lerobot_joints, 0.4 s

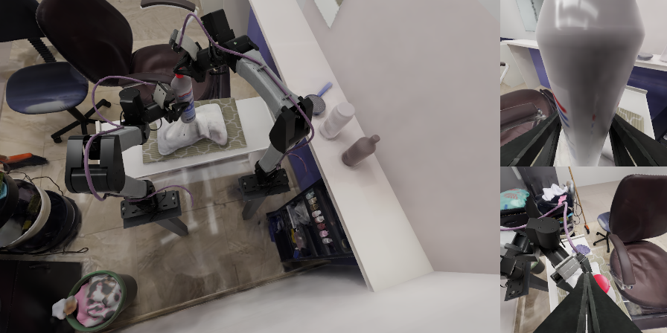R joints 24 86 91 -46 -41 -29, 315 30 354, 26 83 -50, 95 -30 -1, 0. L joints -10 79 30 36 51 10, 323 42 207, 47 -87 -16, -88 -48 2, 53. Camera -255 7 888, 35 -20 -91, -25 -96 12
{"right_j1.pos": 23.9, "right_j2.pos": 86.4, "right_j3.pos": 91.1, "right_j4.pos": -45.8, "right_j5.pos": -40.6, "right_j6.pos": -28.9, "right_grip.pos": 0, "left_j1.pos": -10.2, "left_j2.pos": 79.5, "left_j3.pos": 29.5, "left_j4.pos": 35.6, "left_j5.pos": 50.6, "left_j6.pos": 10.3, "left_grip.pos": 59}

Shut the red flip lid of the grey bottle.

{"right_j1.pos": 21.5, "right_j2.pos": 89.6, "right_j3.pos": 93.2, "right_j4.pos": -47.5, "right_j5.pos": -42.5, "right_j6.pos": -31.0, "right_grip.pos": 0, "left_j1.pos": -10.2, "left_j2.pos": 79.5, "left_j3.pos": 29.5, "left_j4.pos": 35.3, "left_j5.pos": 50.6, "left_j6.pos": 10.3, "left_grip.pos": 14}
